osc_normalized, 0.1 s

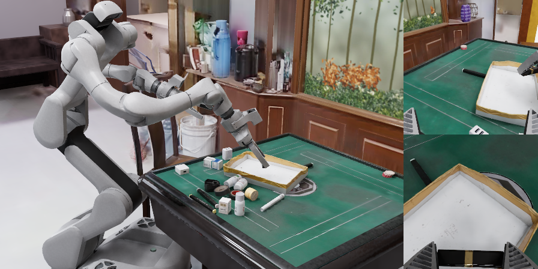R 652 65 101, 53 27 -80, 41 -91 -3, 75. L 336 263 205, 93 0 -37, -1 -100 -2, 119. Camera 1032 -1661 847, -33 88 -34, 94 35 0

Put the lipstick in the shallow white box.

[-0.020, 0.092, -0.092, 0.010, 0.000, 0.029, 0.42, 0.000, 0.000, 0.000, 0.000, 0.000, 0.000, -0.98]
